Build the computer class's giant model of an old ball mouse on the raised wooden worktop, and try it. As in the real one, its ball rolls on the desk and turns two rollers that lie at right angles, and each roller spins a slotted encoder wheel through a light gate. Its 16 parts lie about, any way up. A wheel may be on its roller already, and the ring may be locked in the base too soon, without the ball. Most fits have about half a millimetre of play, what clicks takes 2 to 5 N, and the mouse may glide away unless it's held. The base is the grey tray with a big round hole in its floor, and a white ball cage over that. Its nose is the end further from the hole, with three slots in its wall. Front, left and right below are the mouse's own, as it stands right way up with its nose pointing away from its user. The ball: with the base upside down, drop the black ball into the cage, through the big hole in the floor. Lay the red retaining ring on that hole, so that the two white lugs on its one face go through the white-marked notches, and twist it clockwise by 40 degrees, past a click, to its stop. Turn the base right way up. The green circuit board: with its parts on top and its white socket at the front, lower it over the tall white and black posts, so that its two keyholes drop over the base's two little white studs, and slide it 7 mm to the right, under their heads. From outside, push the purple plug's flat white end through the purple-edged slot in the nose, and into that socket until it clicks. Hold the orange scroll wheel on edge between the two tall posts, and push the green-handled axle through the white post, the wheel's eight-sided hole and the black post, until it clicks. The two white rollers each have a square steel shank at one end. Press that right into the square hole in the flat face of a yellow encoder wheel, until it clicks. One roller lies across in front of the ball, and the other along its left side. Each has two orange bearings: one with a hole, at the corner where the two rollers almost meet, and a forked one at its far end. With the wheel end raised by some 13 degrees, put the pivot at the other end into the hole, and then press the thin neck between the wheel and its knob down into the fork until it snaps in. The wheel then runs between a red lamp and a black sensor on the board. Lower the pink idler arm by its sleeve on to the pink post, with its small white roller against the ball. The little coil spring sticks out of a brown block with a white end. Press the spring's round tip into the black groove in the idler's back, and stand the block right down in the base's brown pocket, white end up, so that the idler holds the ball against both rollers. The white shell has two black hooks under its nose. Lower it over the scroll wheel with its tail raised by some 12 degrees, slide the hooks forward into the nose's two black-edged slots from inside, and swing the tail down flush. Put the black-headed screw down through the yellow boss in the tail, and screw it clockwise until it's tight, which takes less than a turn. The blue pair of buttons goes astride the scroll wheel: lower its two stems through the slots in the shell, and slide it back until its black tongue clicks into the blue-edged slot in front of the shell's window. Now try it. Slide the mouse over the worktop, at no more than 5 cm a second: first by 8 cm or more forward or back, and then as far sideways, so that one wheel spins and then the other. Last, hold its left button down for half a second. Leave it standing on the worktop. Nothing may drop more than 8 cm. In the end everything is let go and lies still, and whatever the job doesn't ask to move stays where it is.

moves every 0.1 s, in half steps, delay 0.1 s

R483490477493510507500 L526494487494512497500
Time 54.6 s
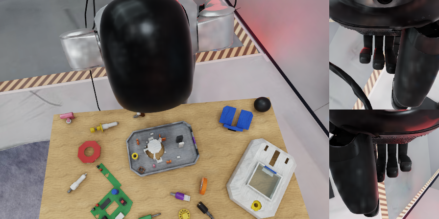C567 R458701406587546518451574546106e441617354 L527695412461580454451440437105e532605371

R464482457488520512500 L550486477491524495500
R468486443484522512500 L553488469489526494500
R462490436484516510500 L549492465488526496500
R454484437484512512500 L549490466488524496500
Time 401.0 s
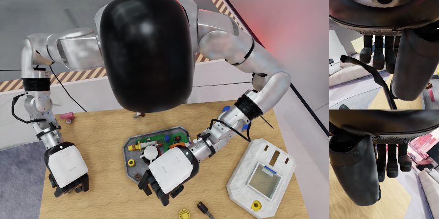C567 R424673259470589466576501435028e414606336 L494657255475596488591528531040e561606314

L567508439473486476500
L567506439469486473500
L552500447474488480500
L548496448473490480500
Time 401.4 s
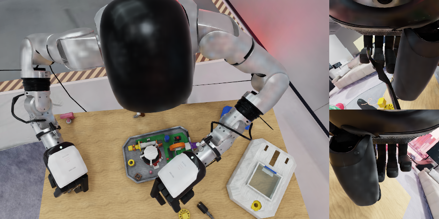C567 R423672259470589466576501435028e414606336 L503662249490596475593518532040e561607315

L546496448470490482500
L543494450472490482500
L541492453470492482500
L537490455470494482500
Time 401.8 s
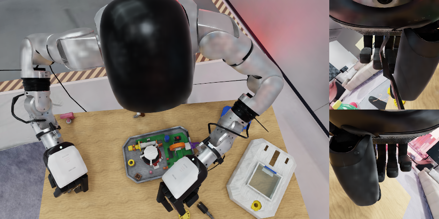C567 R423672259470589466576501435028e414606336 L508665245501593463594512532040e559609315

L532490458470494484500
L527486463477494489500
L525486465476496486500
L523486463470498484500
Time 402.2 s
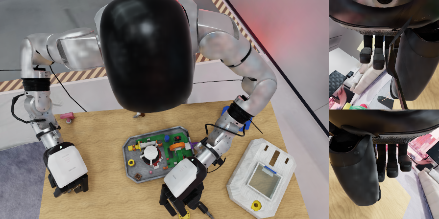C567 R423672259470589466576501435029e414606336 L511666242509587452595507530040e556613315

L519488464470498484500
L517486468466500483500
L512488471462502481500
L514486474470500486500
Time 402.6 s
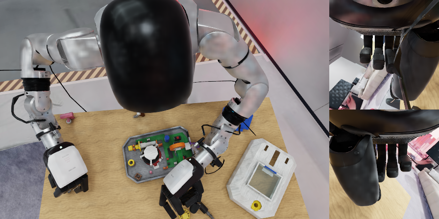C567 R423672259470589466576501435029e414606336 L510667240514578439597503526040e553616315

L519484476483498492500e492502487
L523482479492494497500e504492486
L517484480494494499500
L519484478494492501500
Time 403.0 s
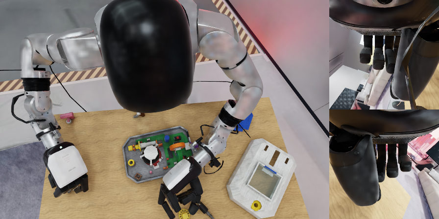C567 R423672259470589466576501435029e414606336 L509668240516572432598499522040e550618314

L522480475494492501500
L517484480496492501500
L510488485
L505492493
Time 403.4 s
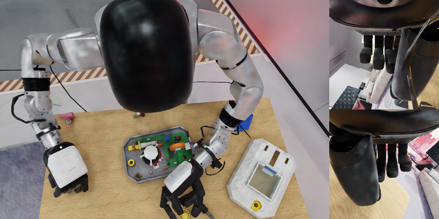C567 R423672259470589466576501435029e414606336 L511666238518570431597500525039e550618314

L503496496
hold
hold
hold
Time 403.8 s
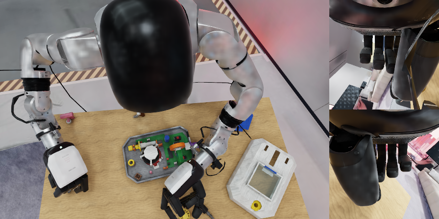C567 R423672259470589466576501435029e414606336 L512666237518570431597500526039e550618314

R502512500 L500512500
R502520502500498500500 L502522502
R501526504 L506526501
R501528510 L506524503
R503520508 L503518505e490502488
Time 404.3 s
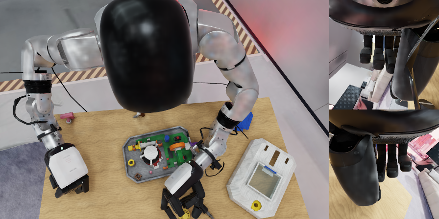C567 R423675258470589465576500435029e414607335 L512668237518570431597501526039e548619313

R503518508500498502496 L501518504502500498494e490500486
R505518507 L499524508502502498494
R505522507 L500528512
R505522507 L499524508
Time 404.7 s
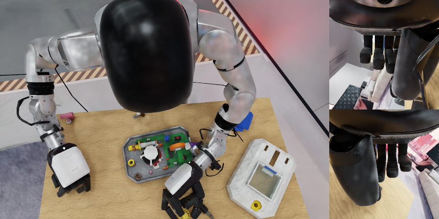C567 R423677259470588464576500436029e415609335 L512670237518570430597501526034e546620312

R505516507 L501518508
R503510506e497496495 L501514506
R505506505e495494495 L503510506
R503504505502500498472 L499510506502500498470
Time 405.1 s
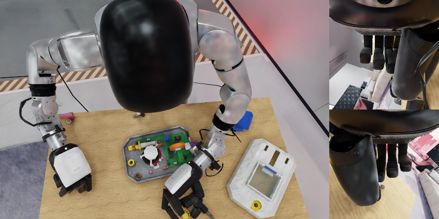C567 R424679259469588464577501436029e415610334 L512672237518569430597501526034e544621312

R503506505502502498472 L497508506502500498470
R503504505502500498493 L497508508502500500492
R503506506502500500493 L497508508502502500492
R501506506502500500493 L497508506502502500492
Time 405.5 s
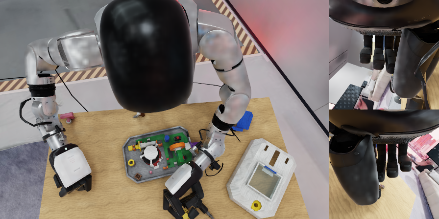C567 R424679259470588464577500436014e415609334 L512672237519569430596501527014e543621312

R501504504 L497508506
R501504504 L499506504
R501504504 L499506504
R501504504 L499506504
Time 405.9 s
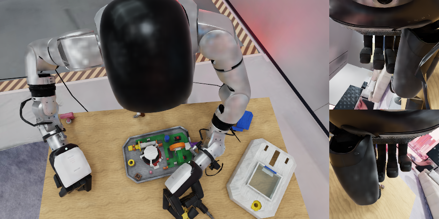C567 R424679259470588464576500436014e415609334 L512672237518569430597501526014e543621312

R501504504 L499506504
R501504504 L499506504
R501504504 L499506504
R501504504 L500504502
R501504504 L500504502
R501504504 L500504502
R501504504 L500504502
R501504504 L500504502
R501504504 L500504502
R501504504 L500504502
R501504504 L500504502
R501504504
R501490504 L500490502
R501478504 L500478502
R502466500 L496466501
R500454488 L497454495
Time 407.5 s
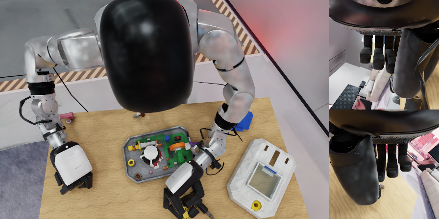C567 R424678261470589467577502436014e414608335 L513672238519571432597499526014e546620312

R499460482494500499493 L497456492494498501492
R499472480492500499493 L494458487490500503492
R497484481494500499493 L495462481487500504492
R498486486 L501462478485498504492
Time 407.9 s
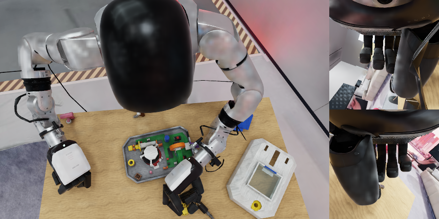C567 R424675261470589467577502436014e413605336 L512671240519574435597497525014e550617312

R496488487 L501462478485498504492
R496486485494502499493 L503462476485498504492
R498488488 L503468480490498503492
R497492492 L502476486492498503492
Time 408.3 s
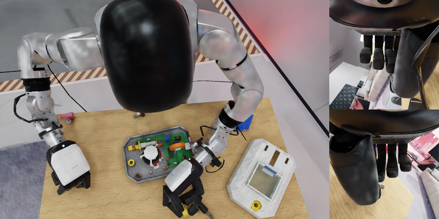C567 R424674261470589467577502436014e413605335 L512669239519572433597499526014e550617312

R499494494 L501486492
R501496496 L501494496
hold
Le499496492
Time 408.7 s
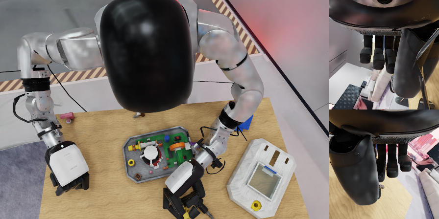C567 R424673260470589466576501435014e413605335 L512667237519570431596500526014e550617312

Le501496492
L500504502
L504506503
L504502501
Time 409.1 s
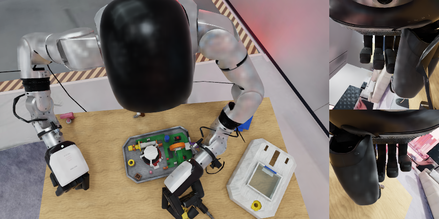C567 R424673260470589465576501435014e413605335 L511666238518570430597501526014e550617311

L504502501
hold
hold
hold
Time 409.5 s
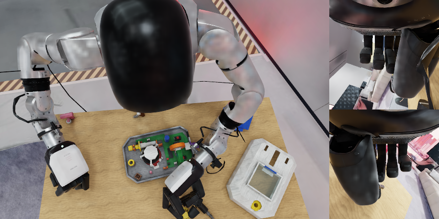C567 R424673260470589466576501435014e413605335 L512667238518570431597500526014e550617311

hold
hold
R509480521498486502493 L493496493514498502492
R518462543496474501493 L487496490528496504492
R521458537496474501492 L484502496530498504492
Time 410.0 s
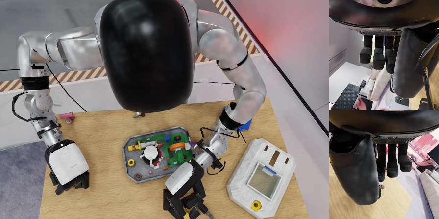C567 R424672262471589465579501438014e413603337 L513666236520572434596499528014e551615310

R536460529490476501492 L478506501531496506492
R550460531484476498492 L476506501531496506492
R553462540484476498492 L478500497532496504492
R560466537482478496492 L476498497532496504492
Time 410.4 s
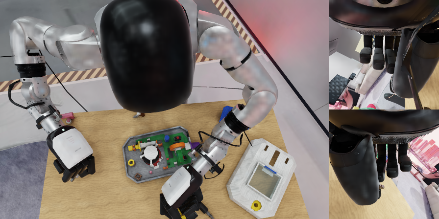C567 R430665268477586455587498450014e413596342 L510666235520583448595496530014e554609306

R568470536480478495492 L475494494534496505492
R572476536481480493492 L473490494532494504492
R579484539483478494492e506492513 L468488496532494502492
R583486540485476492492e501494504 L462484495532494502492
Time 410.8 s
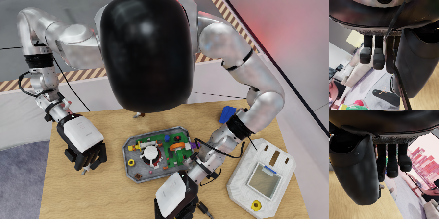C567 R440659273484580442592490462014e415595347 L507665235520592466594491532014e554605301

R584488538485476490492 L460482494530496502492
R584490536488476486492 L451478501532496502492
R588494537490474484492 L445474504534494501492
R578500535494476487492e472502444 L451474503530494500492
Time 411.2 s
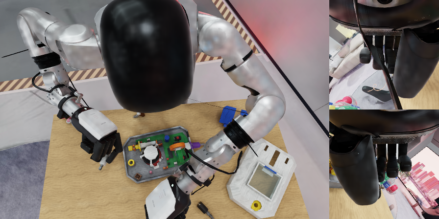C567 R454656276497574433596483477014e415596346 L500663235522596484593484532014e551601295

R576504533496474483492e479514449 L443472514535494499492
R576508533501472480492 L438468524539492497492
R572514530507468477492 L434466535545492498492
R568518532513464478492 L437470546546494500492
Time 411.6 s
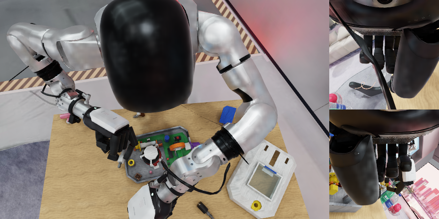C567 R466654278516568429596473495014e412599336 L491659238526596506591473531014e543598288

R554526530521464479492e494526443 L449476549548494503492
R547528527523464477492e498526439 L455478550548496505492
R528526528520478485492 L461480549546496506492
R512520528517492492492 L465482548543498508492
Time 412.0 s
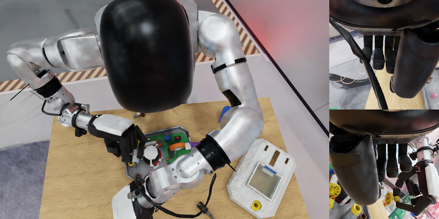C567 R476656278538568437591461513014e411604328 L483657247528590533590463525014e534595284

R506514529512496498492 L470484542539498510492
R507508521508496497492 L473484537535498511492
R507506519506496497492e498496486 L479484521523498509492
R505508519506498499492e496494483 L481484520515500508492
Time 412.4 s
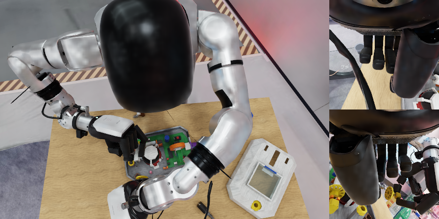C567 R476657279540570441590459513014e411605326 L481657255525581553590460519014e528594282

R504506513 L481486518511500508492
R501504506 L479486519509500507492
L482488514507500507492
L484490514503500506492
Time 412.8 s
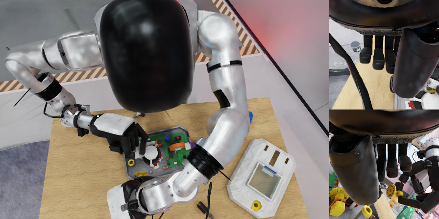C567 R477658281541571443590458512014e411604325 L480657258524577558590459517014e528595282

L484490514501502506492
L484490516501502506492
L484490516499502506492
Re498496486 L486490510499500506492
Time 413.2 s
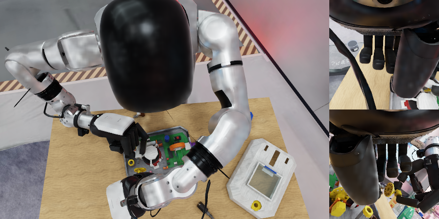C567 R477658281541571443590458512014e411604324 L479657260524577559590459516014e529595283

Re498496486 L487490504
L488490498
L490490497
L490488497
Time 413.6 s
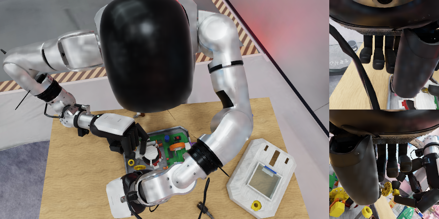C567 R477658281541571443590458512014e411604323 L479657262524577559590460516014e530596283

L490490497
L490490499
L492492499
L494494499
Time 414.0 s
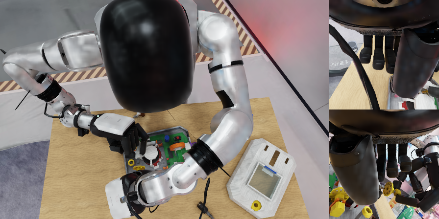C567 R477658281541571443590458512014e411604323 L478656261523577559591461516014e530596283

L496496499
hold
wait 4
L499504504499500508491
L499506508498500516491
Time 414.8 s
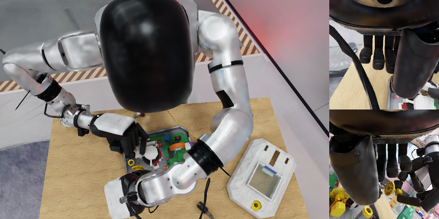C567 R477658281541571443590458512014e411603323 L478656261522578559591462516014e530596283

L499508510497502522491
L498508512495502522491
L499504508496502514491
L499502504499502508491
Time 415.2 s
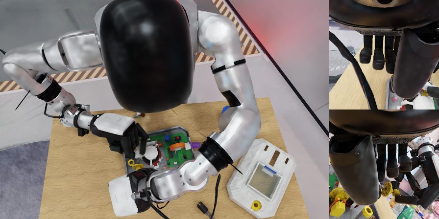C567 R477658281541571443590458512014e411604323 L478657263513580558595473517014e535598285

hold
hold
hold
hold
